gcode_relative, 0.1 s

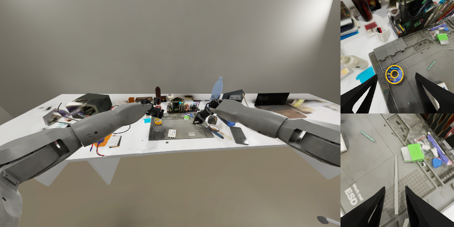R 772 -139 38, 24 45 -86, 86 -51 -3, 41. L 786 155 95, 62 -25 -74, -38 -93 -1, 80. Base. Camera 152 61 557, 81 0 -58, 0 -100 1

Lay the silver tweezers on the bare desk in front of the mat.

T1 G91 G1 X-0.3 Y0.0 Z-2.8 A0.0 B0.0 C0.0 S40.3
